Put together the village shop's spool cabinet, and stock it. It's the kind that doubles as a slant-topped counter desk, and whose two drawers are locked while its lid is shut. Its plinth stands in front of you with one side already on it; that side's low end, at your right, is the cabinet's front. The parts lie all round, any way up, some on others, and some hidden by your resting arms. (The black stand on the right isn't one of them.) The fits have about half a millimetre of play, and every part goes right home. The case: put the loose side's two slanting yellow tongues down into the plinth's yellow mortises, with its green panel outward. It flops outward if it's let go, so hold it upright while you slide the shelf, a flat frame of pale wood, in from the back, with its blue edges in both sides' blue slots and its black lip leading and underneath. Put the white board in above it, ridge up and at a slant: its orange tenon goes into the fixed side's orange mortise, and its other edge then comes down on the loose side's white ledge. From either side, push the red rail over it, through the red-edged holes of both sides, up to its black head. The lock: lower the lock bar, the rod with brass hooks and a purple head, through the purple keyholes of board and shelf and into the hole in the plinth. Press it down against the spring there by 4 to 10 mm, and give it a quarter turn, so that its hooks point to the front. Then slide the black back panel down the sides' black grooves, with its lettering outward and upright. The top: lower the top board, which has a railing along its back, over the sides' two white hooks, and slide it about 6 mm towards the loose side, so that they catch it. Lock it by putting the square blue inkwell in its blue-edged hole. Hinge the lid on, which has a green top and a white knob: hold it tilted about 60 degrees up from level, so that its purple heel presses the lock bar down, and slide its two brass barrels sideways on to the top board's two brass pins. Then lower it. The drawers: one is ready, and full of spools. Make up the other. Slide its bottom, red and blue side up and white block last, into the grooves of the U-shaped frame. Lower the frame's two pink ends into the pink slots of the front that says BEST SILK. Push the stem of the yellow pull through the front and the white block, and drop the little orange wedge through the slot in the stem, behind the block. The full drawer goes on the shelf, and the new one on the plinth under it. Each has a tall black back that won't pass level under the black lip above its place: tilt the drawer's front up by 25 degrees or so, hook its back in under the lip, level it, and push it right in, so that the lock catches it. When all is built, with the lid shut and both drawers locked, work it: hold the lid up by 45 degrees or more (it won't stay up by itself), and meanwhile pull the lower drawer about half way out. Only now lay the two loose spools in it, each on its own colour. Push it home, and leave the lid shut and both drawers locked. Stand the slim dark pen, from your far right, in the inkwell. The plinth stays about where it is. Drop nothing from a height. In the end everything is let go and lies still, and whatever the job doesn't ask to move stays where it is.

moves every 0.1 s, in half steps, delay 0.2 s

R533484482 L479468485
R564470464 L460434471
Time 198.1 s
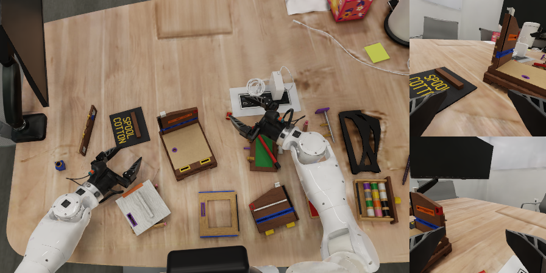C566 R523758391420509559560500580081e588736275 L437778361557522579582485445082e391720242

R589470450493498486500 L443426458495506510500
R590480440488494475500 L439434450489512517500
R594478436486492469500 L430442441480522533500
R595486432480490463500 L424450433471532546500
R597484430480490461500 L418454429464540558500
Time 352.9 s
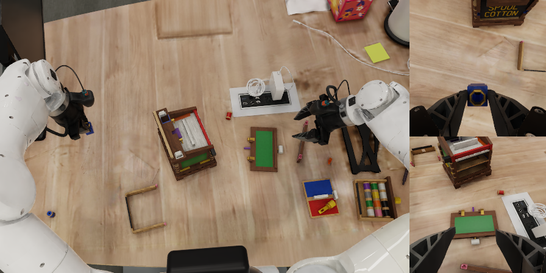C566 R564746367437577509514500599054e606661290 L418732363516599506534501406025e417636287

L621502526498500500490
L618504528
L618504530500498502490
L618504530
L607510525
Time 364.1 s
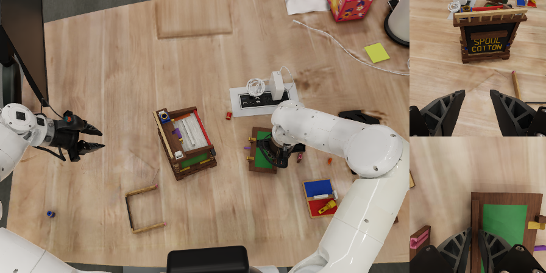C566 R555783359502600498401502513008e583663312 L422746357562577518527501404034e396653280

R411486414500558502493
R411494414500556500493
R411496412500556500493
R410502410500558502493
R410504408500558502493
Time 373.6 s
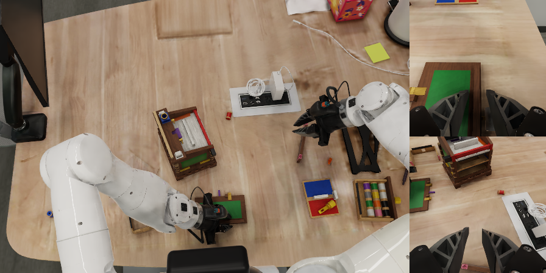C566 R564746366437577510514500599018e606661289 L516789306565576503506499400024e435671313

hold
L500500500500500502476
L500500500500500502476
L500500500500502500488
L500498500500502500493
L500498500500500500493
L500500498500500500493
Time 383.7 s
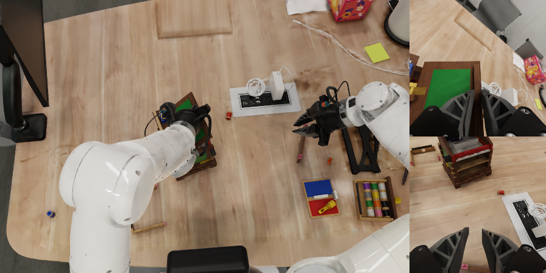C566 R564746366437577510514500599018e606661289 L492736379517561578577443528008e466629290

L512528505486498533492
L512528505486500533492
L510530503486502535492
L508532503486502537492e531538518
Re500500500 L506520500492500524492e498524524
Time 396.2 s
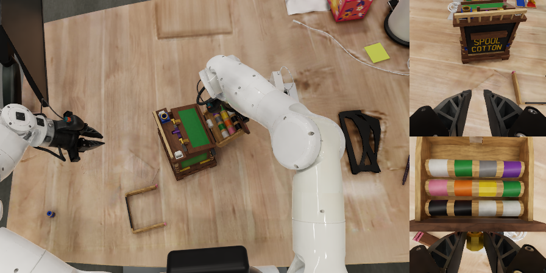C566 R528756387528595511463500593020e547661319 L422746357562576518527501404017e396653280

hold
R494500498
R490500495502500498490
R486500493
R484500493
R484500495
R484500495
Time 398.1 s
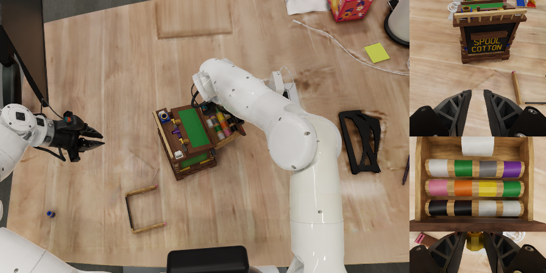C566 R524756385529595512463499593020e545660319 L422746357562576518527501404017e396653280

R496500498
R492500496
R490498495498500502490
R490496495
R492492497
R492490497
R496492500
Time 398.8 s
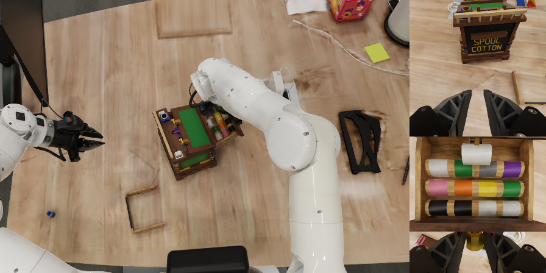C566 R523755385528595512463500593020e545660319 L422746357562576518527501404017e396653280

R498496500
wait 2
R500504500497500510490
R502510500493500518490
R506516500493500518490
R506520500493500518490
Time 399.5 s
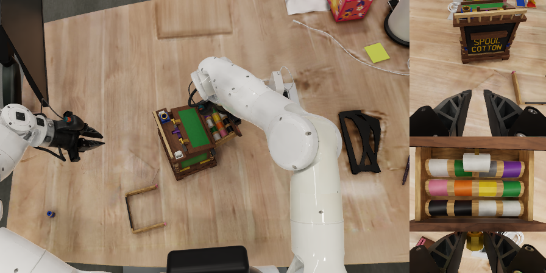C566 R521755384524597510462500593020e546660319 L422746357562576518527501404017e396653280

R504522500493500520490
R504522500493502520490
R502522500491502517490
R502522500491502517490e512516503
R500522500493502520490
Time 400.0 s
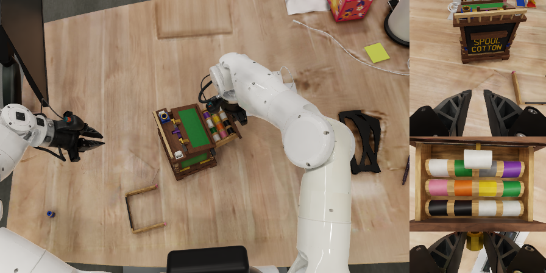C566 R522760384508600504462499593020e553664320 L422746357562576518527501404017e396653280

R506522502493500518490
R502524500493500518490
R498524498493502518490
R492522496493502518490
R488518493493502514490e496512502
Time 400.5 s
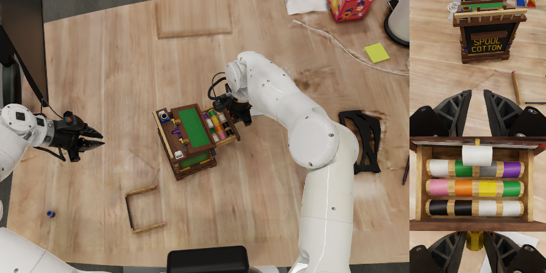C566 R521765384491600497462500593020e557668321 L422746357562576518527501404017e396653280

R490510495497500508490e492502501
R502504502
R504500502
R504500502
R504500502
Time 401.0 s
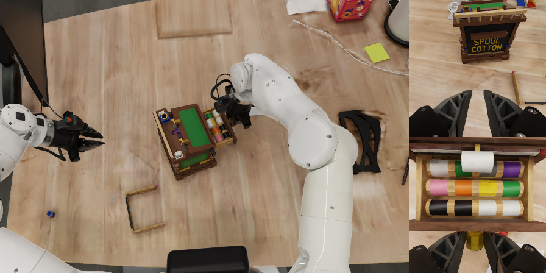C566 R519768383483598494463500593020e557671321 L422746357562576518527501404017e396653280

R504500502
R504500502
R504500502
R504500500
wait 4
R488502495
R477502488
R465502486498500502490
R459502483
R459502483
R459502483e474488498
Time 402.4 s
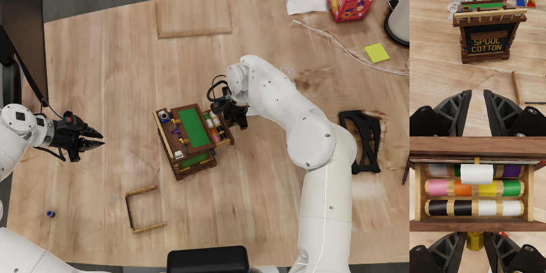C566 R516768382484598494463499593020e556670321 L422746357562576518527501404017e396653280

R465500484e474486498
R475498488
R486498493
R492500496
R494500498
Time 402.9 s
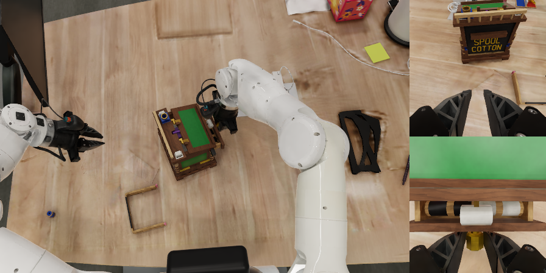C566 R509768379483598494463500593020e552668321 L422746357562576518527501404017e396653280

R494500498
R496500498
R496500498
R496500498
R496500498
R496500498
R496500498
hold
R498500498498500502514
R498500498498500502514
R500500500500500500511
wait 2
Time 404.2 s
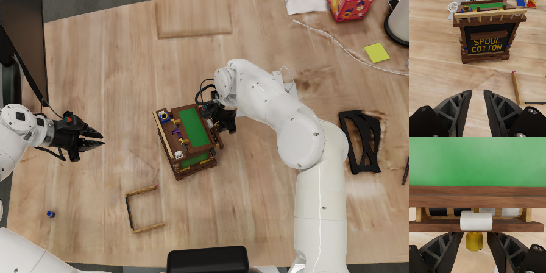C566 R508768378482598493463500593031e551668321 L422746357562576518527501404017e396653280

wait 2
R498498498493500520500
R494494498486498537500
R498496500484502537500
R490498497486502531500
R484500495493502518500
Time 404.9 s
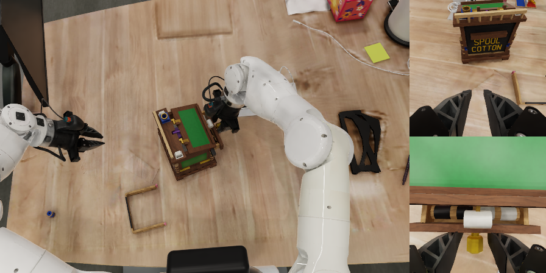C566 R506767378467593486461500592032e555671321 L422746357562576518527501404017e396653280

R482504495498502506500e488494501
R477502490e480484501
R483502491
R483500491
R481500489
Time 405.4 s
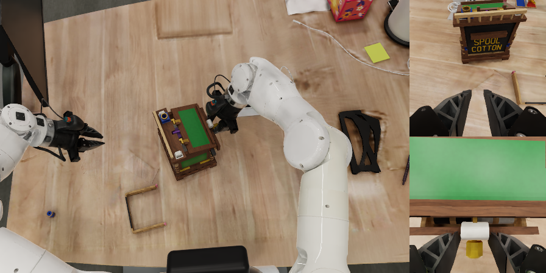C566 R502767376457588482463500593032e555674322 L422746357562576518527501404017e396653280

R487500491
R492500496
hold
hold
hold
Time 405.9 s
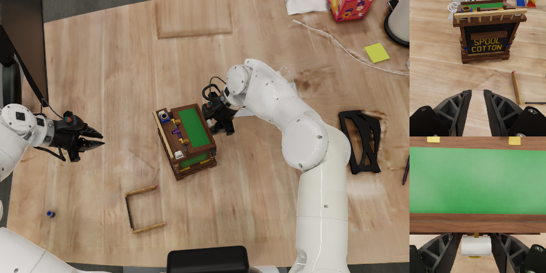C566 R500767375457588482462500593032e555673322 L422746357562576518527501404017e396653280

hold
R521484509
R547470519
R554466528
R547470523
R525484512
R512494507
R504500502
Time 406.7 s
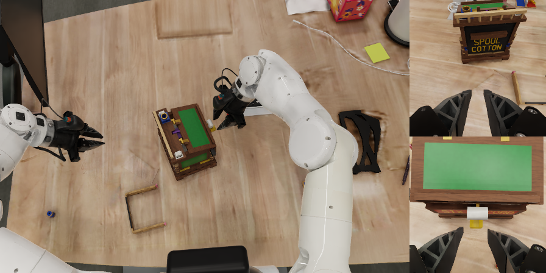C566 R508761378457588482462501592032e558672321 L422746357562576518527501404017e396653280

R504500502
R504500500
hold
hold
hold
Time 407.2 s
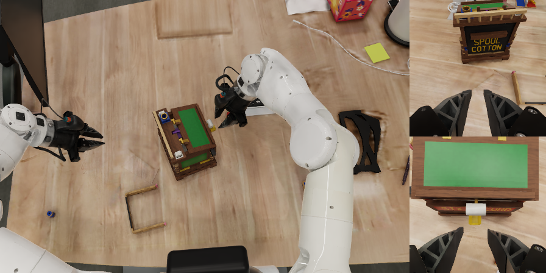C566 R509761379457588482462500593032e559672321 L422746357562576518527501404017e396653280

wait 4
R550506501511482491492
R598512502519466481492
R622512504521464479495
R622510502523462479500
R622510500523462479500
R620510500521462479500
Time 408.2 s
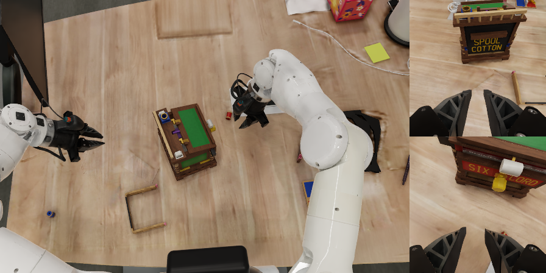C566 R524763379469594485444495583025e563668320 L422746357562576518527501404017e396653280

R620512500521462479500e527462482
R618512499521462479500e529466480
R622512500521462479500
R620512500521464479500
R608516499519468481500
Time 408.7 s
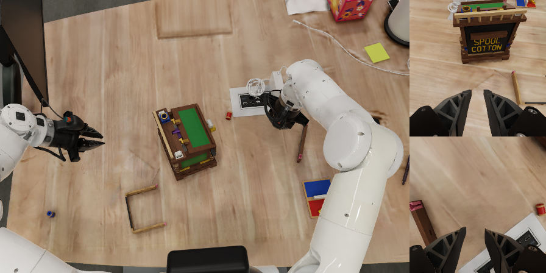C566 R558767380493600501415493552025e572658315 L422746357562576518527501404017e396653280

R596520500519470485500
R562528502513480491500
R534532500506490494500
R510522501
R506510498
